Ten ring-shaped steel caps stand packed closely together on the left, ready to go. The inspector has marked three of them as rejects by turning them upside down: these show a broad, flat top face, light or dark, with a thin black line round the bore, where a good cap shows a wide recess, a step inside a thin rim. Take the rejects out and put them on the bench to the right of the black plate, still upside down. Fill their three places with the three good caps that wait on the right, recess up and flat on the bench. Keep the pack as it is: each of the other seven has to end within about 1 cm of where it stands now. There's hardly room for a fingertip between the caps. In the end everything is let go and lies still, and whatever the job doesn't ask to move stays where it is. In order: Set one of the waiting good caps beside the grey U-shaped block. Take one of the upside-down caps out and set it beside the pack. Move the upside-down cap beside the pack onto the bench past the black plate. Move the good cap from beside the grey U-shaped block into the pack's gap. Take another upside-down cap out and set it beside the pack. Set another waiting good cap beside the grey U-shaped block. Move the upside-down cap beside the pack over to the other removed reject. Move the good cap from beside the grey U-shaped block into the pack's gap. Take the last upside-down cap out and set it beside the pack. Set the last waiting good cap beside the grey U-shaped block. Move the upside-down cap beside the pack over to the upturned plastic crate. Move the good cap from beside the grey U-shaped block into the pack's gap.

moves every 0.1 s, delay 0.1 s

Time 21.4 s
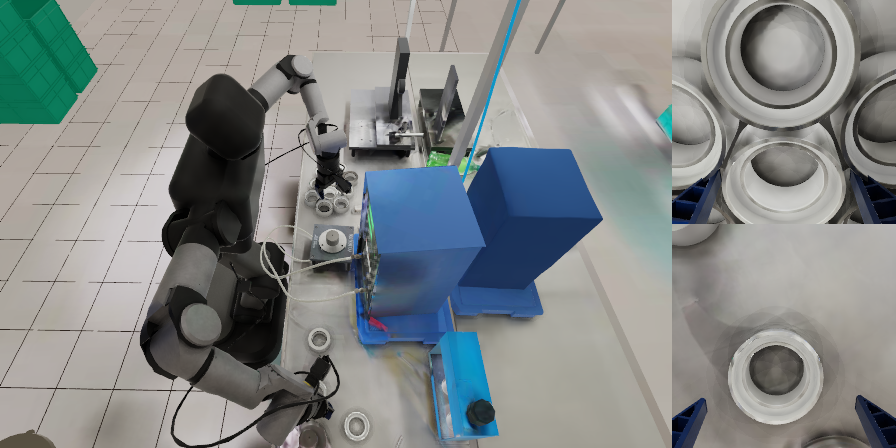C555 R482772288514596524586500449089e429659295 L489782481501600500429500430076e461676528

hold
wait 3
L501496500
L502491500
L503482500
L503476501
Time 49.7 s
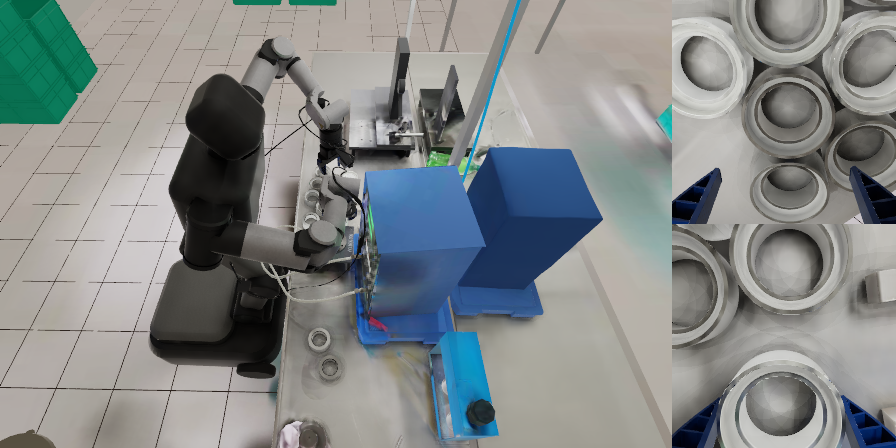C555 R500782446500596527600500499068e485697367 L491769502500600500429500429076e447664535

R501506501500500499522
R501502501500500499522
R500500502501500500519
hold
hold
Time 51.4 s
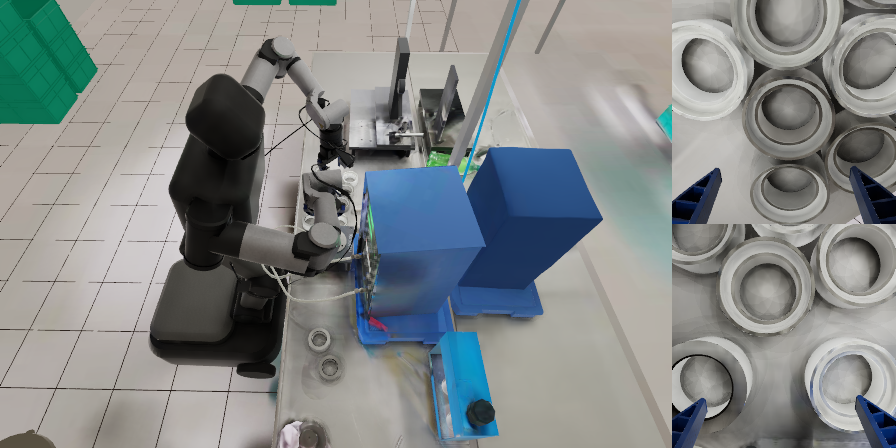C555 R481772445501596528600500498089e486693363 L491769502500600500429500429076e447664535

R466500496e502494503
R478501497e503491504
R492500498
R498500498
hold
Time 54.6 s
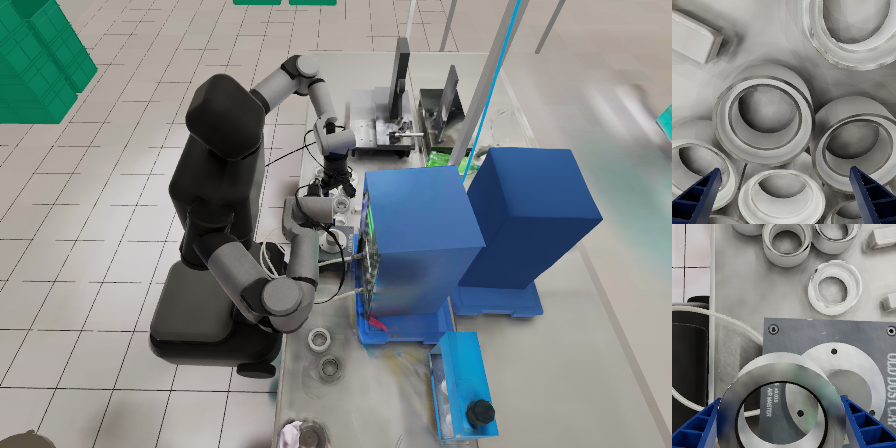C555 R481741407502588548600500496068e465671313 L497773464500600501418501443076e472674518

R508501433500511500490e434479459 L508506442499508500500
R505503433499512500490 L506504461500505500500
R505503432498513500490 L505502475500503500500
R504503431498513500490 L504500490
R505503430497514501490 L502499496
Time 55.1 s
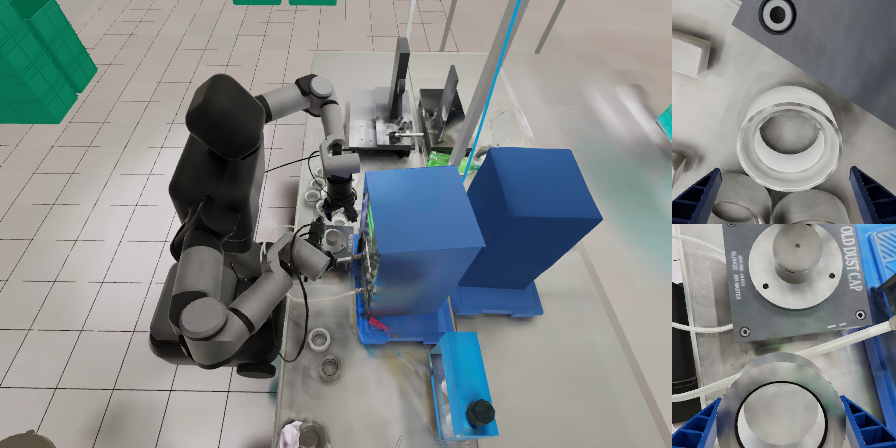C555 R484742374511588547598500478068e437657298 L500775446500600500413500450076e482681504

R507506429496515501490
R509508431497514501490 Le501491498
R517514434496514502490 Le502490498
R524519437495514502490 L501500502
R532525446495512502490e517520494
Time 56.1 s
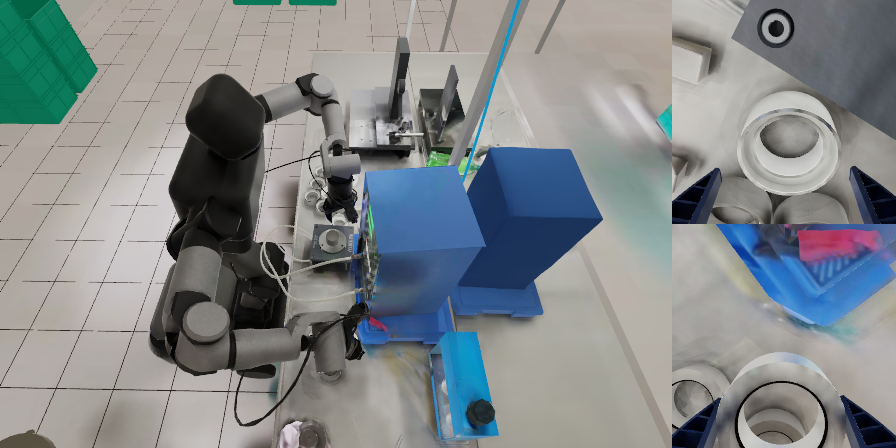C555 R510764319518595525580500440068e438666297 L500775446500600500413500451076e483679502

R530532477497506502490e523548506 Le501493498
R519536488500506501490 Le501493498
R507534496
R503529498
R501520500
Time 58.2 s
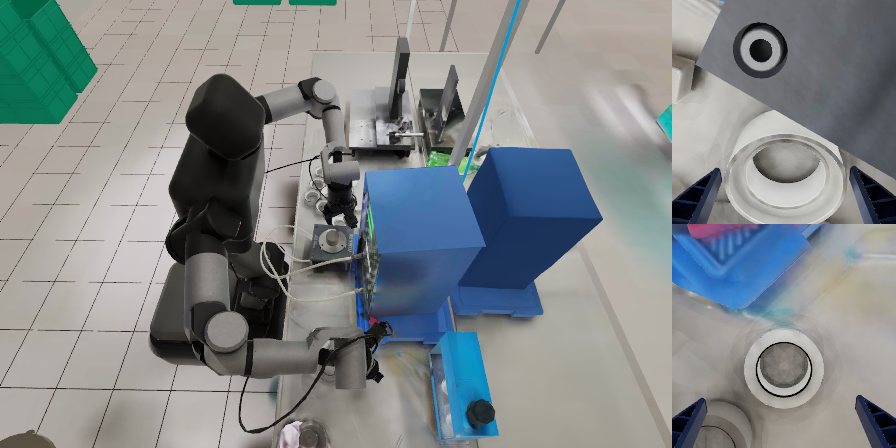C555 R516759309518596522576501435089e443672297 L500782445500600500413500450076e484681500

R494469491 L501501500500500500460
R497480493 L500500500500500500460
R498491498 L500493501500500500460
R500496499 L500487501500500500460
L502474501500500499460
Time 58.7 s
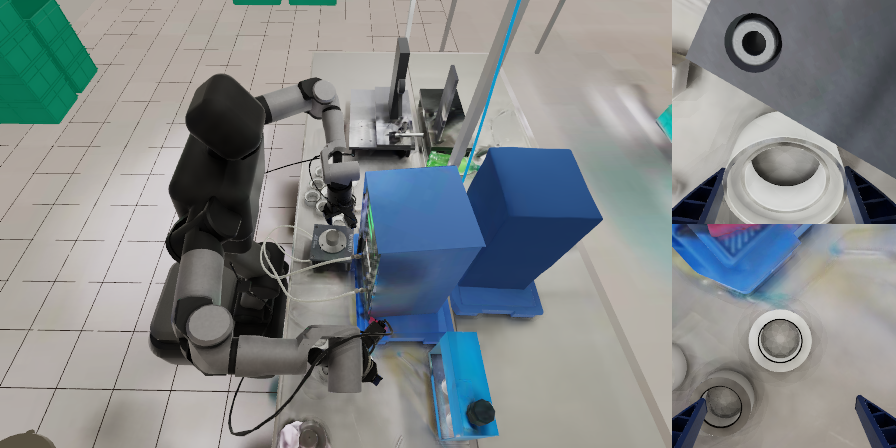C555 R514750306518596521576500435089e440665297 L499781446499600500413499450068e483680501

L503466502
L504473515499499499490
L503484527499497499490
L501494545500495500490
L499498554500494500490
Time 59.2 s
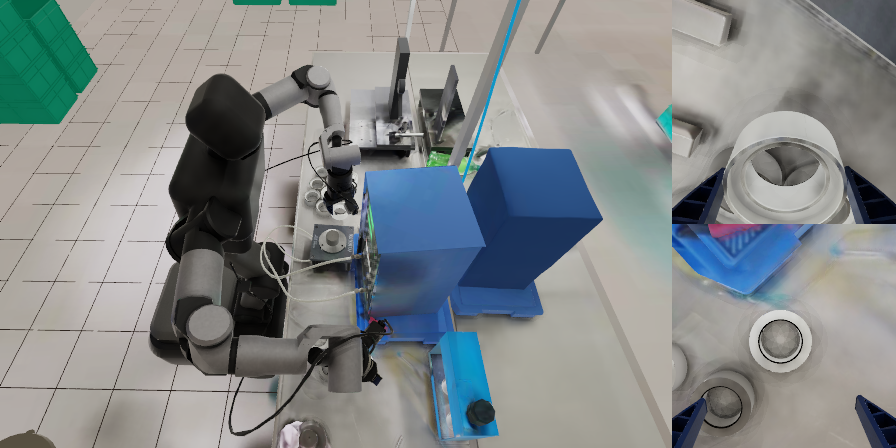C555 R514750306518596521576500435089e440665297 L500770456500600499415500448068e477673511

L499501563501492500490
L500501563500493500490e462497540
L500500564500493500490e461498536
L500500563500492499490
L500500562500492499490
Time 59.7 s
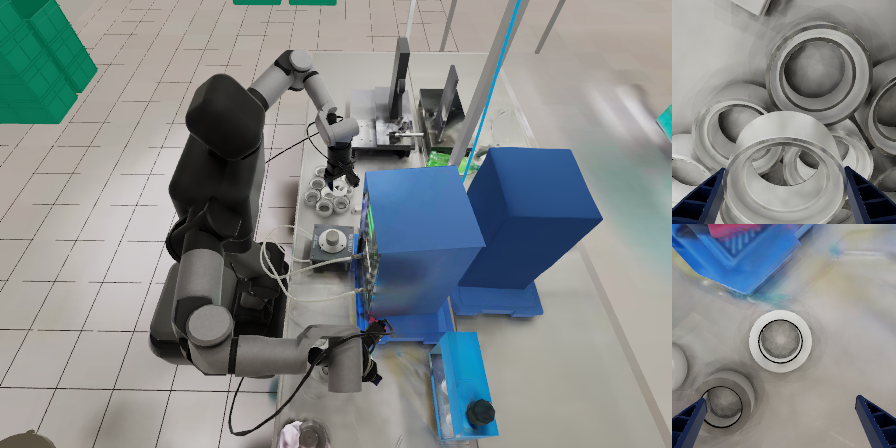C555 R514750306518596521576500435089e440665297 L499771491500600500422500437068e459670529

L500500564500492500490
L500500559500493500490
L500500553500493500490
L500500536500495500490
L501500525501497500490
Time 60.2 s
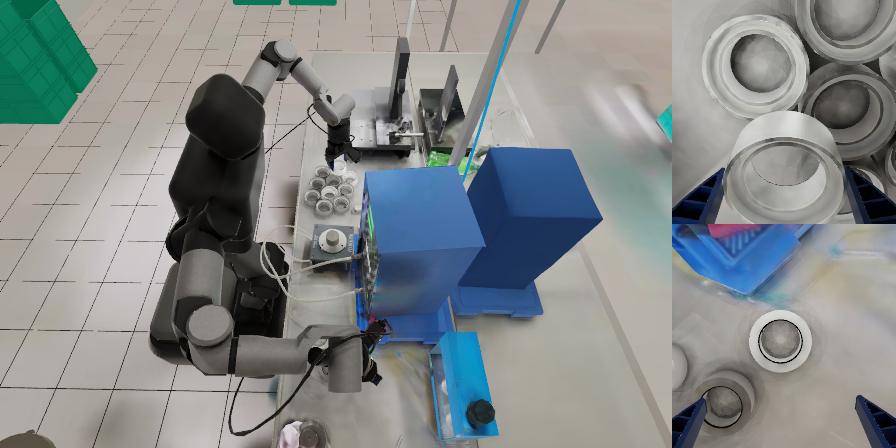C555 R514750306518596521576500435089e440665297 L498771514500600500428500430068e448667535

L501499510
L501499505
hold
hold
L500505500
L500511500
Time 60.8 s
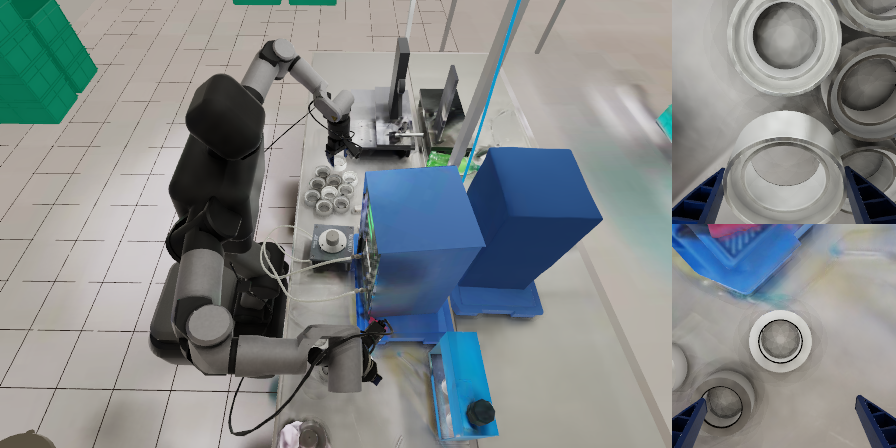C555 R514750306518596521576500435089e440665297 L498772517500600500429500430068e447667535

L499516500
L499517500
L500517500
L500516500
L500513500
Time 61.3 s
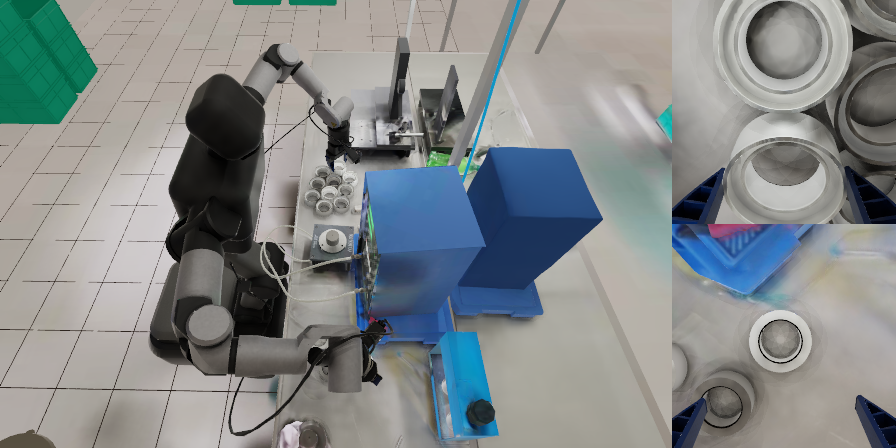C555 R514750306518596521576500435089e440665297 L498780517500600500429500430068e449670535

L500510500
L500506500500500500514
L500503500500500500508
L501501500500500500506
hold
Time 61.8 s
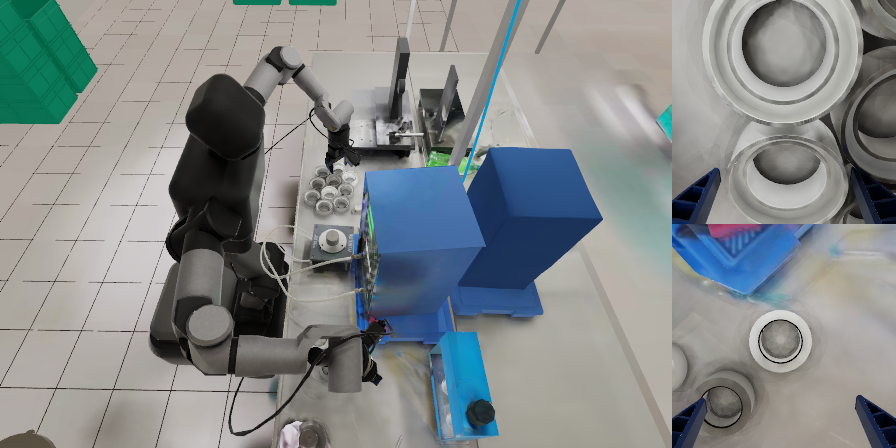C555 R514750306518596521576500435089e440665297 L498782517500600500429500430076e450671534

hold
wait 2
L500496500
L501491501
L501479499500499499500
L500470496
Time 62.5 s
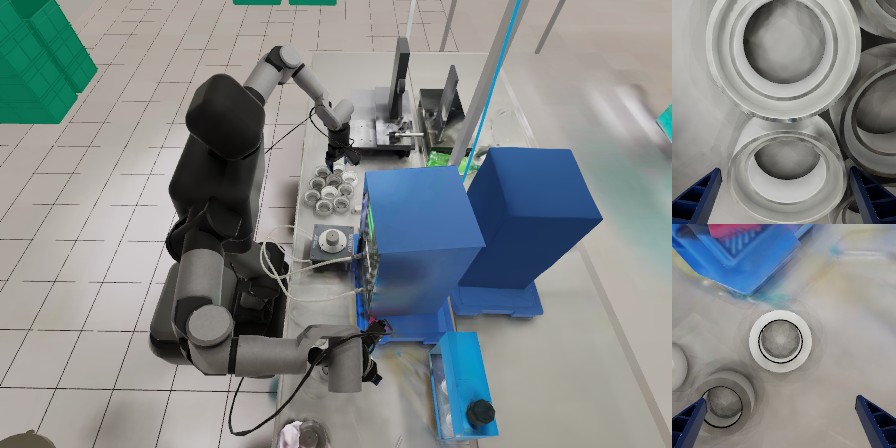C555 R514750306518596521576500435089e440665297 L498779517499600500429500429075e450669534

L498462481500492499500
L497459468500486499500
L496455458500484499500
L495453455500482499500
L496455456500484499500
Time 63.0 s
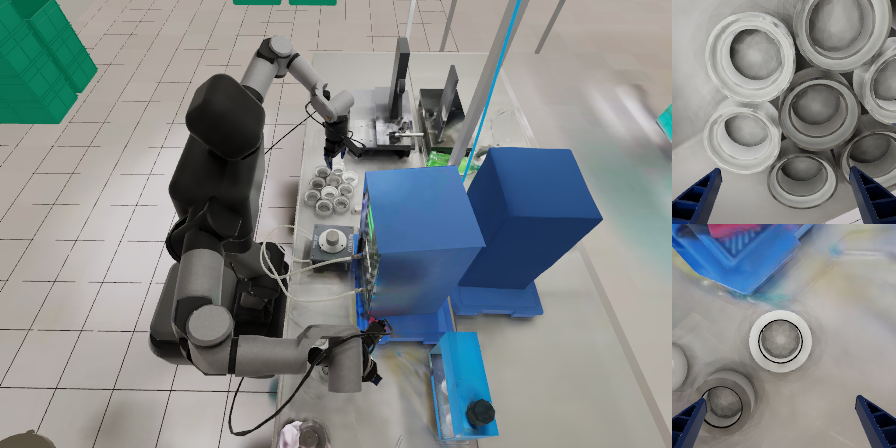C555 R514750306518596521576500435089e440665297 L495758501499600500450500413075e447663534

L497458459500486499500
L498470471499490499500
L500481481499494499500
L500491493
L501496496
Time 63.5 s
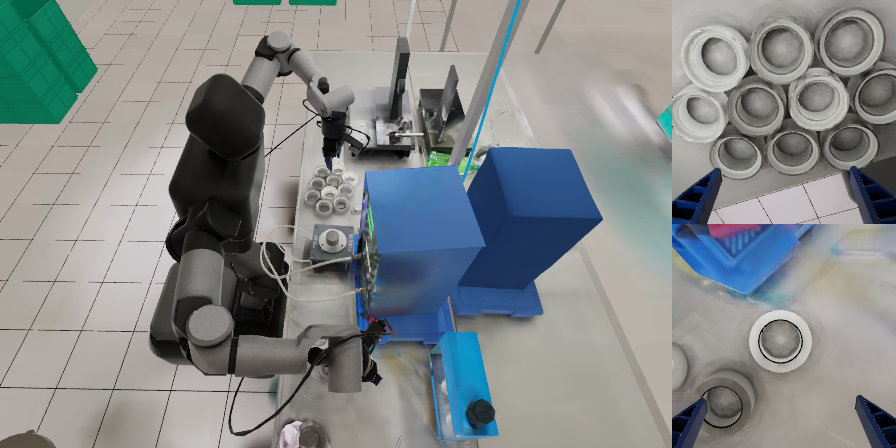C555 R514750306518596521576500435089e440665297 L494745488500600500466500406075e449659532

hold
hold
hold
hold
hold
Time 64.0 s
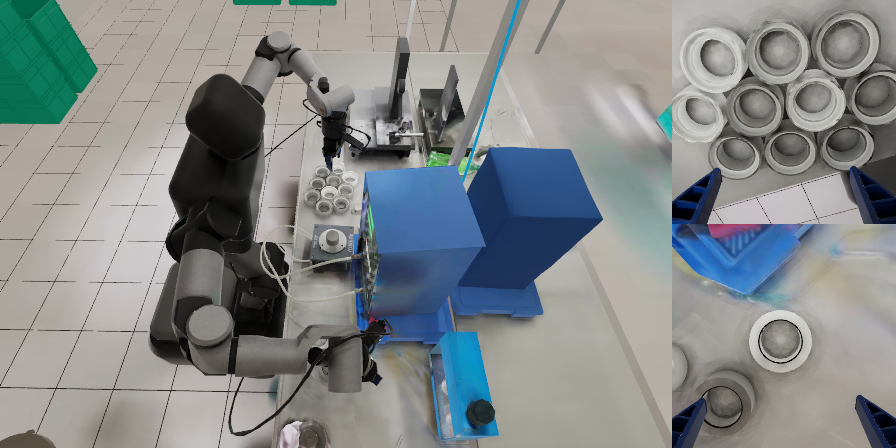C555 R514750306518596521576500435089e440665297 L494745488500600500465500406075e450659532

hold
hold
hold
hold
hold
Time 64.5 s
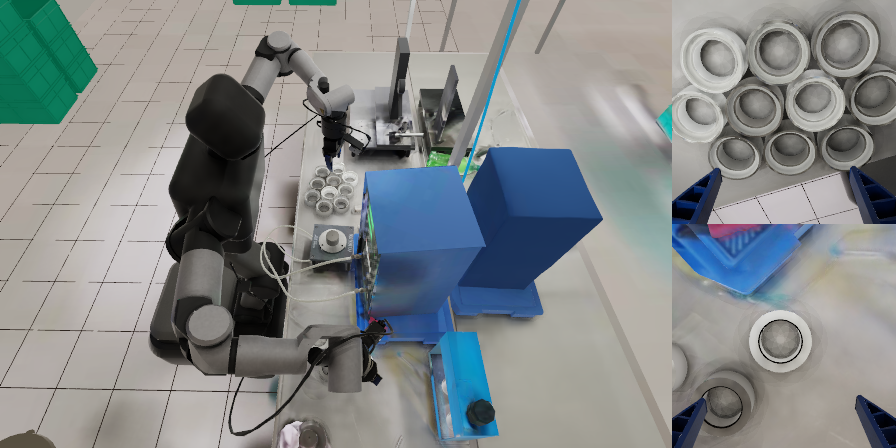C555 R514750306518596521576500435089e440665297 L494745488500600500465500406075e450659532

hold
hold
hold
hold
hold
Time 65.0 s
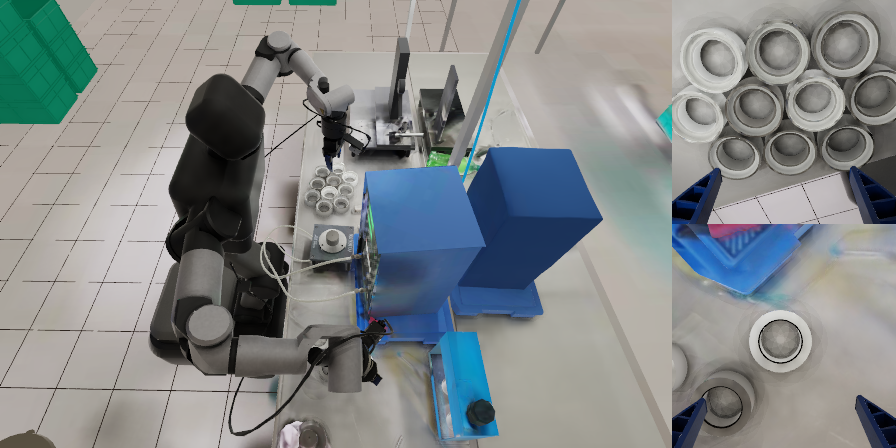C555 R514750306518596521576500435089e440665297 L494745488500600500465500406075e450659532

done
